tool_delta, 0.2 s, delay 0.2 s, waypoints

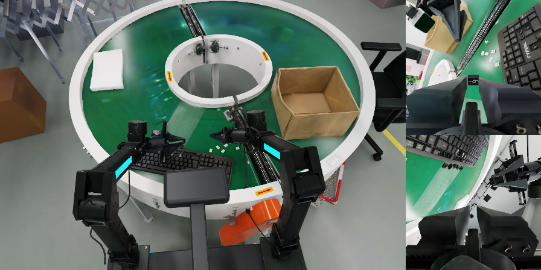R 18 797 547, -91 34 25, -42 -76 -50, 10. L -105 804 528, 81 44 39, -15 80 -58, 15. Camera 961, -2 82 57, 100 3 0

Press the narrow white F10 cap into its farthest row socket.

R512429514578508591499 L446552510441443463485
